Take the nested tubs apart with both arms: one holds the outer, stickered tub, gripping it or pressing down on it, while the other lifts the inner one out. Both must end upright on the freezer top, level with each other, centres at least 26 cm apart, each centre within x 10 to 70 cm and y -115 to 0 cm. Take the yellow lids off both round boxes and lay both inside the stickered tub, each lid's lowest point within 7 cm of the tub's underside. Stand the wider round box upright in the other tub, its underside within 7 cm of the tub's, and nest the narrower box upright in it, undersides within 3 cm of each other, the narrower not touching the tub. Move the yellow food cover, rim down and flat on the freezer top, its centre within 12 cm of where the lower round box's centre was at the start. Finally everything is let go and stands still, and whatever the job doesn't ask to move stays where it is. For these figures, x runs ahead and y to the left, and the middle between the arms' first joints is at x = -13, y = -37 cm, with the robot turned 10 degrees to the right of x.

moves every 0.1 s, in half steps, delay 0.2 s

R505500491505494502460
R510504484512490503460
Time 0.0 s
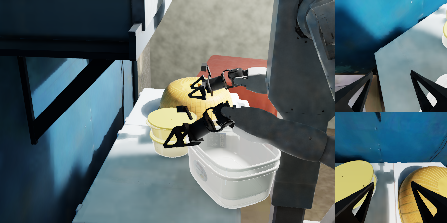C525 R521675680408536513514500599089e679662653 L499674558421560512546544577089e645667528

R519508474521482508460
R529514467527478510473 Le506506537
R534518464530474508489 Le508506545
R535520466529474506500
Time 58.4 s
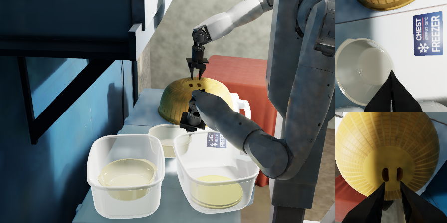C525 R532682738496600500401496490035e632588760 L521706635491591541597518483000e587666523

R496530486 L505508496
R500538487 L505496496
R502540490 L505482496e513506509
R501534497 L499456489497504499500e503502503
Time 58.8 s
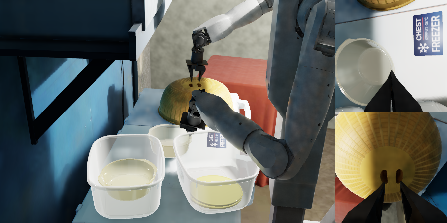C525 R531687736496600500401496490035e631590760 L521706635491591541597518483000e587666523

R500530500 L492432488501506502500
R500522500 L486426493503508505500
R501512497499498498465 L476422487503508505500
R500504500499498498465 L473424475500510504500e475490489
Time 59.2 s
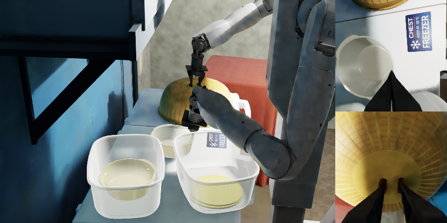C525 R532693736496600500401496491035e630592759 L523698632495592539596515478000e586666522

R498500501500500500479 L473420471501512506500e475488489
R500500500500500500479 L479442488503508507500
R500500500500500500479 L487448486502510504500
L478440472501514502500
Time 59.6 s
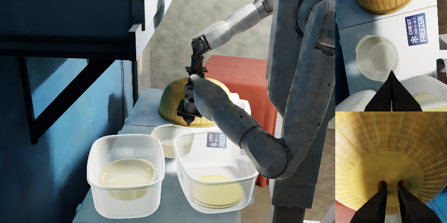C525 R532693736497600500401497490023e630593759 L519686627495592539595517472000e581663519

L472426462500516504500
L467440476502508508500
R500492500 L470450474503510505500
R500484500 L475450465501516502500
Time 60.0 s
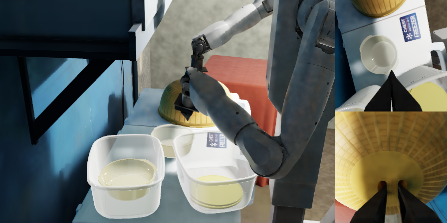C525 R532693736497600500401497490023e630593759 L515677620498592538592517464000e575659514

R500482500 L472446462502516504500e451454450
R494464483 L455448455502512508500e446444441
R486444465 L454452448501514506500
R480448467 L471466465500510504500
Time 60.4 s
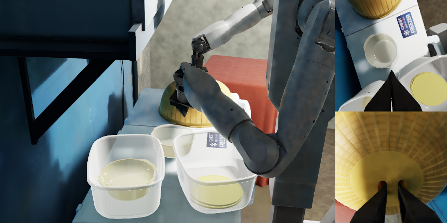C525 R533692735499600500401499490022e629593759 L512670613503592539588516455000e570654508

R469462457 L473474466501510502500e473460460
R471478443 L470472459503516503500e468448451
R470488430 L454468438500516504500
R464490417 L441470430499510507500
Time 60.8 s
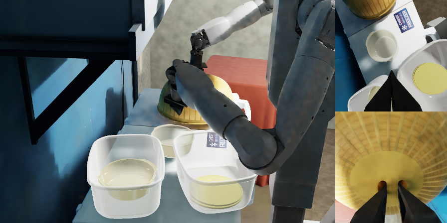C525 R530686729499600502400499491022e627594758 L509668606510592539582515445000e564646499

R466490421 L457480441502512504500
R466490427 L464486446503514501500e483450453
R466492427e464548479 L465490443503514501500e482444451
R468492427e463548477 L452482434500510504500
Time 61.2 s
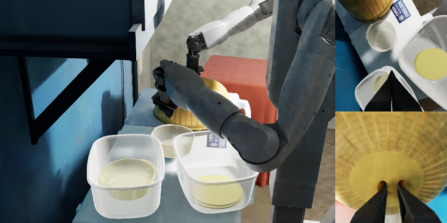C525 R524685713498600500400498491022e620601756 L500665593512591539577516438000e562638490

R469496419 L447478434501508506500
R480502419 L461488443501510502500
R470494421 L468494444503512501500e492458468
R463486425 L465494443503510501500e491454467
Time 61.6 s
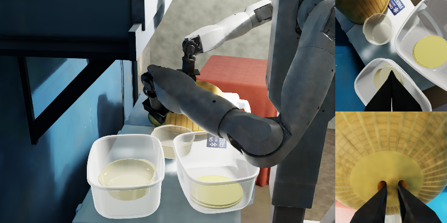C525 R520686700499600501400499491022e613609751 L492664579513592537572517433000e561630483

R465486424 L459486435499508503500
R467490425 L453482436500508504500
R467492425 L462488442503510503500
R467492425 L466492445503508501500e493464479
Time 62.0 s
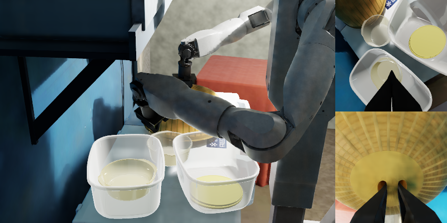C525 R514685685498600501400498490022e604616746 L486666567517592536567516428000e560624478

R467490425 L467494443500506500500e492460477
R467488423 L460488437500506504500
R469486424 L464498455503506505500
R473488433 L480516476
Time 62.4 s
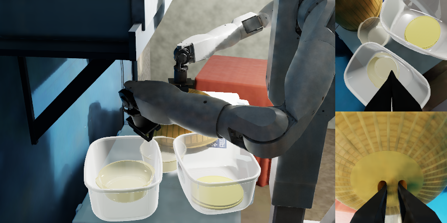C525 R509686673499600502400499491022e595622739 L480667555520591535563515424000e560619475

R477490447 L489524490
R486490469 L497514503e492488497
R486490475 L498512510e490486498
R485490478 L493504510
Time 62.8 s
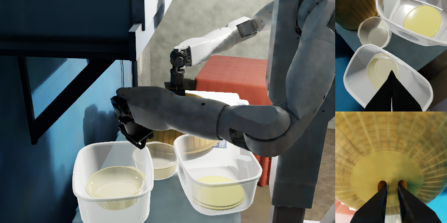C525 R506686663499600500401499490022e588625734 L478673549521591535563515424000e560618474

R485488476 L487496506
R486488475 L492502506
R486490480e480490496 L495504509
R488490484e481488498 L496504511
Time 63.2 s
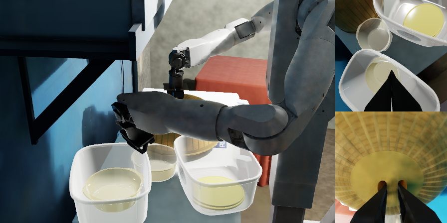C525 R505686659499600501401499490022e586625732 L477676549520591535563516424000e559617473

R484486485 L496506511e492494502
R484486483 L497508512e492492502
R487488486 L495498509
R491490491 L489484510
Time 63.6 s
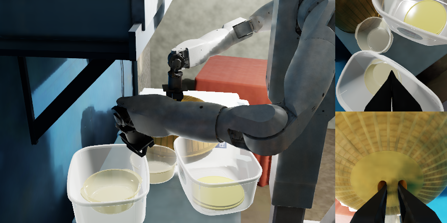C525 R504686657499600501401499490022e583625731 L479680549521591535562515423000e559617473

R494490496 L490482511
R495490498 L494486511
R495490498 L494488511
R495492498 L494490507
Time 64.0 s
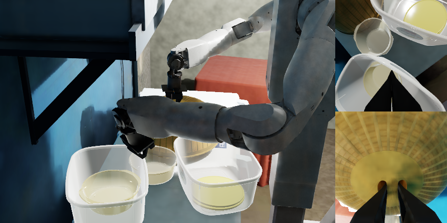C525 R503685656498600501401498490022e583625730 L478680550521591535563515424000e559617474

R497494497 L496492506
R497496499 L499496503
R497496499
hold
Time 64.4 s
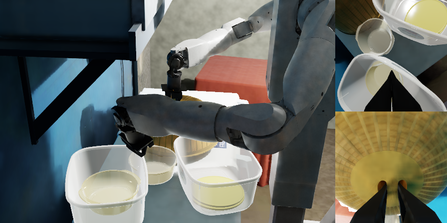C525 R503685656498600501401498490022e582625730 L477678550520591536562516423000e559617474

hold
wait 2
L502500514499498498500
L504500527499494498500
R504500514 L507502549497486497500
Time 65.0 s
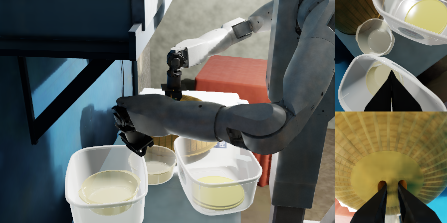C525 R503684656498600500401498490022e582625730 L477678550520591536563516424000e558617474

R510500526 L511504566497484497500
R517502547 L509504573498484496500
R527508567 L511506572497486495500
R532510578 L510508570497486495500
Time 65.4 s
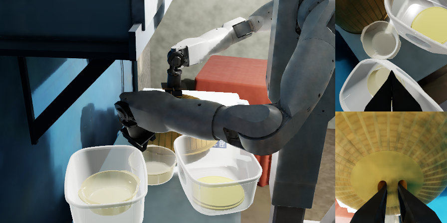C525 R503683658496600499401496490022e585623733 L478678561518592536571514431000e556620477

R536512578 L509506571499486494500
R533510575 L509508571498486492500
R530508574 L509510571498486492500
R532508573 L509512571499486494500
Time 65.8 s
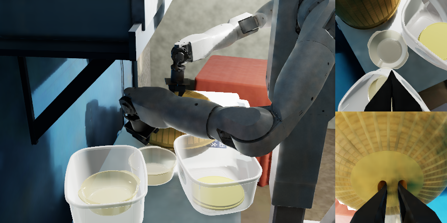C525 R507683672496600499401496490022e594619740 L480679574518591537579509439000e553624484

R532508573 L508514569499486494500
R533508575 L507518567499486494500
R533508575 L507520567499484494500
R534508574 L506526566499484494500
